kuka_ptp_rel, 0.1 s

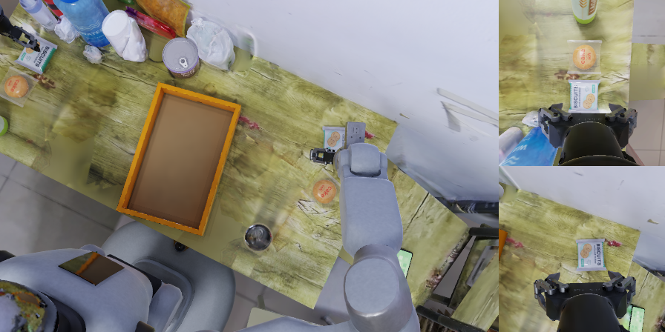R joints -134 -50 56 83 116 -33 -4, 555 -326 110, 22 11 -97, 39 -92 -2, 102. L joints 132 50 -16 -66 49 -34 -27, 457 579 94, 0 0 -100, -1 100 0, 101. Camera 258 -224 1383, 13 7 -99, 44 -90 0

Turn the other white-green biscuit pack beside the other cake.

R: PTP_REL {A1 -1.42, A2 -2.19, A3 -0.49, A4 -3.71, A5 0.10, A6 -1.91, A7 -2.64}
L: PTP_REL {A1 0.53, A2 1.47, A3 2.05, A4 0.00, A5 -1.97, A6 1.26, A7 -1.36}
L: GRIP(101.8)
